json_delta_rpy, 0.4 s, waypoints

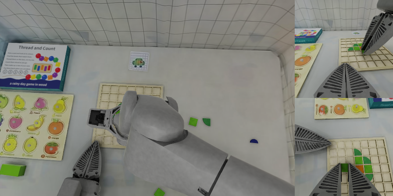R 542 84 40, 3 25 -97, 99 -12 0, 20. L 491 166 19, 86 -12 -50, -14 -99 0, 0. Camera 480 -10 683, 24 2 -97, 0 -100 -2

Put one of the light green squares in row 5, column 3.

{"right": {"position": {"x": 24.7, "y": 19.5, "z": -10.9}, "rotation": {"roll": 0.1, "pitch": 0.1, "yaw": 3.7}, "grip": 0.14}, "left": {"position": {"x": 0.0, "y": 0.0, "z": 0.1}}}
